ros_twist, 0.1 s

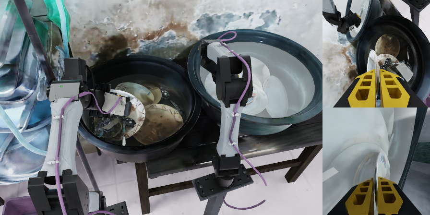R 332 -430 144, -15 -72 -68, -21 -64 73, 4. L 232 69 296, 27 -69 -67, -64 39 -66, 4. Camera -362 129 945, 62 -21 -76, -32 -95 0

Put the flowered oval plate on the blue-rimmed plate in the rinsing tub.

right_twist: {linear: {x: -0.008, y: 0.018, z: -0.075}, angular: {x: 0.02, y: 0.06, z: 0.00}}
right_gripper: {position: 0.002}
left_twist: {linear: {x: 0.000, y: 0.000, z: 0.000}, angular: {x: 0.00, y: 0.00, z: 0.00}}
left_gripper: {position: 0.000}
